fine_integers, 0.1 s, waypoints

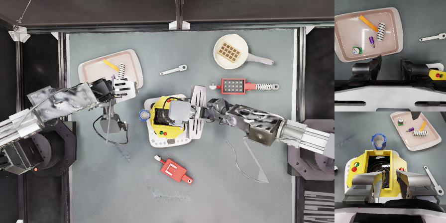R 136 16 110, 6 71 -70, 100 -9 0, 20. L 204 181 120, 17 -8 -98, 9 -99 9, 35. Camera 149 -1 773, -3 6 -100, 0 -100 -6
13637,1588,11014,-18365,-16835,-7768,2037,20383,18055,11965,30421,1520,2624,3454

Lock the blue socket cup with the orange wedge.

13717,1276,11492,-18412,-16760,-7750,1931,22274,19121,11622,30223,3512,1854,3406
